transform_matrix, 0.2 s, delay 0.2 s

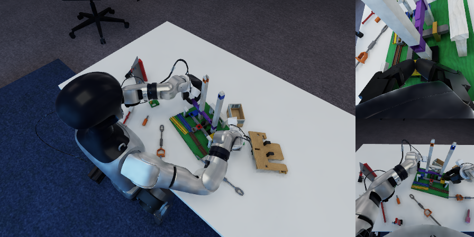R 335 -164 43, -14 83 -55, 87 -16 -47, 0, tips -11 82 124, -10 90 123, -49 43 59. L 399 9 65, -13 -14 -98, 95 -29 -9, 15, tips 6 71 125, 7 92 131, 46 40 57. Camera -106 -358 794, 43 39 -81, 67 -74 0
right matrix: 0.480 0.865 -0.144 0.335 0.540 -0.162 0.826 -0.164 0.691 -0.474 -0.545 0.043; gripper: 0.000; thumb: -0.011 0.082 0.124; index: -0.010 0.090 0.123; middle: -0.049 0.043 0.059
left matrix: 0.269 0.954 -0.131 0.399 0.947 -0.287 -0.143 0.009 -0.174 -0.085 -0.981 0.065; gripper: 0.015; thumb: 0.006 0.071 0.125; index: 0.007 0.092 0.131; middle: 0.046 0.040 0.057

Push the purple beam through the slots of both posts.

right matrix: 0.475 0.867 -0.151 0.333 0.543 -0.155 0.825 -0.160 0.692 -0.474 -0.545 0.041
left matrix: 0.269 0.954 -0.130 0.399 0.947 -0.287 -0.143 0.009 -0.174 -0.085 -0.981 0.065; gripper: 0.000; index: 0.007 0.093 0.131
